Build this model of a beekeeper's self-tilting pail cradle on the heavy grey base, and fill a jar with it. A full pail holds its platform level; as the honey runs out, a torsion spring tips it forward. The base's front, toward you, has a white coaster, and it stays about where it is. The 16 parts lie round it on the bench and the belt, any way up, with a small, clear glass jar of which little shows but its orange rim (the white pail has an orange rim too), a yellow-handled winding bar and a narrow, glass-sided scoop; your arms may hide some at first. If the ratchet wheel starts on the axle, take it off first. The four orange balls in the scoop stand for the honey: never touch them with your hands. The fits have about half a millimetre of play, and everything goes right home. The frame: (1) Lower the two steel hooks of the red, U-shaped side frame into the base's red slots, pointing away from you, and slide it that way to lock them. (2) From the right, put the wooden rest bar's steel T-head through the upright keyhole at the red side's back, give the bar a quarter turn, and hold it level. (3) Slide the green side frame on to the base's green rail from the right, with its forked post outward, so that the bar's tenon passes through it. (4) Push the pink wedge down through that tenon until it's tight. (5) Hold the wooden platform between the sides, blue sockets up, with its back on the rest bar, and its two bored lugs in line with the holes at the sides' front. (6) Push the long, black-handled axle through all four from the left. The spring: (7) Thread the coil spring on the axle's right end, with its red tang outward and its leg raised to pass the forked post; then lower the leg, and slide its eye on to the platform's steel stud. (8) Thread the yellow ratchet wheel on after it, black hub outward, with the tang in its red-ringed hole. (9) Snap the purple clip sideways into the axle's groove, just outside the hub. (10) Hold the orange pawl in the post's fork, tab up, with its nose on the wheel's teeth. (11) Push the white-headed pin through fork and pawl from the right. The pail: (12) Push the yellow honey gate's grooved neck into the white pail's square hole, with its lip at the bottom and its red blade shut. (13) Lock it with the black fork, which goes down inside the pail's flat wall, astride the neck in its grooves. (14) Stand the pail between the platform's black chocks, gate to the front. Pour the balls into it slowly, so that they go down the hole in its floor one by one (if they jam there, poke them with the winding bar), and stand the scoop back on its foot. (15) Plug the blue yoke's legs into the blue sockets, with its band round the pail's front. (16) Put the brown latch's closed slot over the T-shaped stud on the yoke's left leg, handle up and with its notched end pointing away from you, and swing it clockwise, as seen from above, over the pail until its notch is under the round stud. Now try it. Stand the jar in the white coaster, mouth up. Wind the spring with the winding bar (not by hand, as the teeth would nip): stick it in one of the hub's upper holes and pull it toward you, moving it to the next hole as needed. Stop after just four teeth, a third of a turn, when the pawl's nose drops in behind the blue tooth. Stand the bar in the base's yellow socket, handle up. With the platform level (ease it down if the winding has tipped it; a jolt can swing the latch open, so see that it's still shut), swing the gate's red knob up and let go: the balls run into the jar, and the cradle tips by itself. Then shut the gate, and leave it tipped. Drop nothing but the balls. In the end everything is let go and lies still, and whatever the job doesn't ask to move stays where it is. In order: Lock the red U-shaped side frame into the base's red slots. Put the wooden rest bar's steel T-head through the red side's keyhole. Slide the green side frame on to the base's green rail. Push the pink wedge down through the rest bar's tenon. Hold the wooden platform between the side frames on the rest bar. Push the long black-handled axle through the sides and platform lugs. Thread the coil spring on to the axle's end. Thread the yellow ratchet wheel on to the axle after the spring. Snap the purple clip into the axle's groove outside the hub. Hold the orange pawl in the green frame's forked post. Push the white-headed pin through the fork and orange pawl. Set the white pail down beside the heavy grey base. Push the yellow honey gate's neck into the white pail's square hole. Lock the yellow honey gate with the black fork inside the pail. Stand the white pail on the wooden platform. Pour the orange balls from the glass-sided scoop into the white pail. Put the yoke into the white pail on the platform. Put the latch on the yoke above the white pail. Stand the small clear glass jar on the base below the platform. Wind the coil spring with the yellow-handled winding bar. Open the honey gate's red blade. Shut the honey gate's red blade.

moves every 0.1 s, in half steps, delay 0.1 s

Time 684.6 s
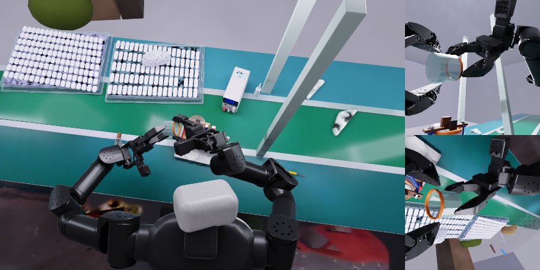C570 R465765354435563543487435575076e571762290 L462766355582461542533592521063e378749264

R499506506
R497506505
R495506504
R493506503
R494504502
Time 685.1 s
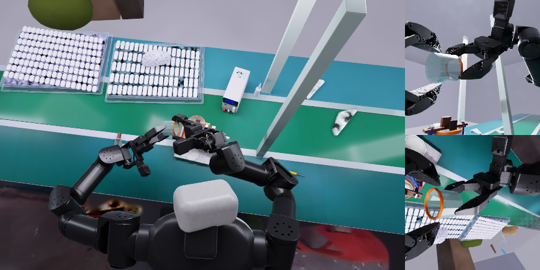C570 R465766355435563543487435575076e571761291 L462766355582461542533592521063e378749264

R496502501500500500460e507494505
R497502500500500500460e507492505
R501500502500500500460
R501500502500500500460
R501500502500500500460
